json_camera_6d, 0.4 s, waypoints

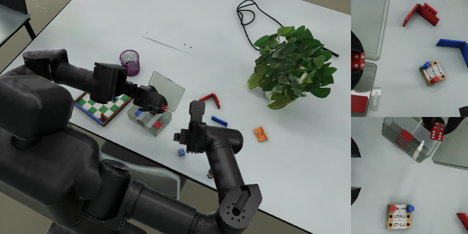R 31 83 1274, -20 8 98, 97 13 19, 38. L -54 -42 1343, 52 27 81, -41 91 -4, 21. Camera 1236, 0 -51 -86
{"right": {"position": [0.031, 0.083, 1.274], "rotation": [0.112, -0.988, 0.106, 0.972, 0.131, 0.193], "gripper": 0.038}, "left": {"position": [-0.054, -0.042, 1.343], "rotation": [0.751, 0.306, -0.585, -0.406, 0.913, -0.043], "gripper": 0.021}}

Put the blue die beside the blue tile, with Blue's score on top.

{"right": {"position": [0.038, 0.149, 1.263], "rotation": [-0.250, -0.968, -0.009, 0.956, -0.248, 0.154], "gripper": 0.038}, "left": {"position": [-0.051, -0.031, 1.349], "rotation": [0.757, 0.461, -0.463, -0.571, 0.811, -0.126], "gripper": 0.011}}
